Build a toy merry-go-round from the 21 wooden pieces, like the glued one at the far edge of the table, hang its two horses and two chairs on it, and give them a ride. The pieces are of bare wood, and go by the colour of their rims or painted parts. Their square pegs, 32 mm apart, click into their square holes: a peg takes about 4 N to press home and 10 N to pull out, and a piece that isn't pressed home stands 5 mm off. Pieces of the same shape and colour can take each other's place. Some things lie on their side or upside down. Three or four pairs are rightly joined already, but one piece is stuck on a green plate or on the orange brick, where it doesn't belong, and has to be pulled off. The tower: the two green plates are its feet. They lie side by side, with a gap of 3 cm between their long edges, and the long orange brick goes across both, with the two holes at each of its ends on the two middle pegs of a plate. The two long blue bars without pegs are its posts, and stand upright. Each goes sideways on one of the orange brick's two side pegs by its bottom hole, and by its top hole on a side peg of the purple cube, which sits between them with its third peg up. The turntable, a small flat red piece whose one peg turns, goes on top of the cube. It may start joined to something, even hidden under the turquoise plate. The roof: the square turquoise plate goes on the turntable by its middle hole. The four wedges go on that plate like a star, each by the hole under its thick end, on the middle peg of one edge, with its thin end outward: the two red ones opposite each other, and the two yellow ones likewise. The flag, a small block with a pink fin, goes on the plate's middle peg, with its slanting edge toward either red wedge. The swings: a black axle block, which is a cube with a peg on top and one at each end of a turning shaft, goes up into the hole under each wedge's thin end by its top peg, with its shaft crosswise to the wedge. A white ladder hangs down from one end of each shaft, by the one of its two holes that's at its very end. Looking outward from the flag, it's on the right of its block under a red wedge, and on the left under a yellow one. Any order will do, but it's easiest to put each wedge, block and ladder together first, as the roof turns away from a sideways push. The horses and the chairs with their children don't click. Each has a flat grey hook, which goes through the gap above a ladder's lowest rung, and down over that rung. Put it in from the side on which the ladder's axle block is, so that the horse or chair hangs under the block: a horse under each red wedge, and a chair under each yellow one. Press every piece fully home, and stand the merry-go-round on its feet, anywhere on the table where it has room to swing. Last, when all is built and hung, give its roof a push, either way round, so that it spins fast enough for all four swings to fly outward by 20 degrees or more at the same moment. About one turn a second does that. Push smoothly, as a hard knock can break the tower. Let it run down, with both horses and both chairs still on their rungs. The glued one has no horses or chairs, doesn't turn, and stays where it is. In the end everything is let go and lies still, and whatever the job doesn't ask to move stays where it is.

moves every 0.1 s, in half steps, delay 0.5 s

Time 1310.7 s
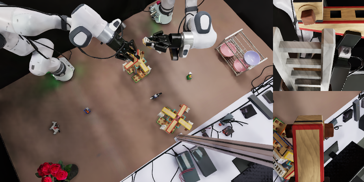C577 R496699340570562465571435527031e333663367 L508685359400494493509472404032e565667481

L504506494
L501504493
L499502494
L499502494
L499502494
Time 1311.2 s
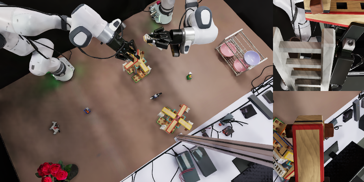C577 R496699340570562465571435527031e333663367 L509683361401494490511475404032e565665485

L499502494
L499502494
L500500496
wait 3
L497500504
L498500505
